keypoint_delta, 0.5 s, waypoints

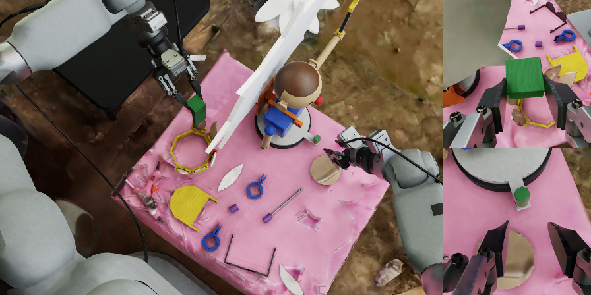R 294 1193 322, -31 86 40, 79 0 61, 41. L -66 1020 384, 45 71 -54, -76 -2 -65, 34. Camera 1275, 0 97 26, 100 0 0

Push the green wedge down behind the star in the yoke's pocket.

R481501520504501498495501495 L526523553542499531487498489
